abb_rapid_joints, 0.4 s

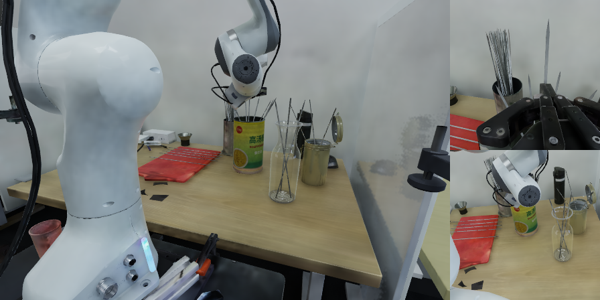R joints -4 7 0 -131 141 142 25, 674 10 309, 91 32 -25, 33 -94 -1, 3. Camera -218 -335 386, 85 43 -31, 45 -89 0
MoveAbsJ [-4.2,6.7,-0.1,-131.2,141.4,142.5,25.0], vmax, fine, tool0;
g_MoveTo 3.0;

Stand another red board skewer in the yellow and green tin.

MoveAbsJ [-4.9,8.5,-0.9,-133.9,143.2,137.8,21.3], vmax, fine, tool0;
g_MoveTo 0.0;
